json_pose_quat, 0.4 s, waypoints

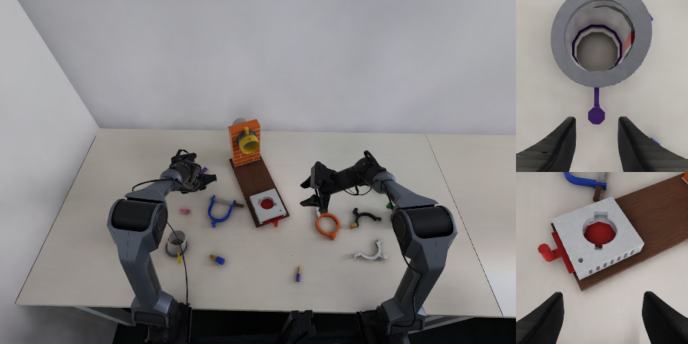R 362 -96 113, 7 69 -72, 100 -9 1, 60. L 413 279 59, 32 9 -94, 27 -96 0, 31. Camera -117 41 929, 57 2 -82, 3 -100 0
{"right": {"position": [0.362, -0.096, 0.113], "rotation": [0.251, -0.682, -0.627, -0.279], "gripper": 0.060}, "left": {"position": [0.413, 0.279, 0.059], "rotation": [0.021, -0.977, -0.135, -0.166], "gripper": 0.031}}

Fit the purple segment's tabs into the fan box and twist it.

{"right": {"rotation": [0.251, -0.682, -0.628, -0.279], "gripper": 0.061}, "left": {"position": [0.425, 0.282, 0.034], "rotation": [0.022, -0.975, -0.134, -0.175], "gripper": 0.028}}
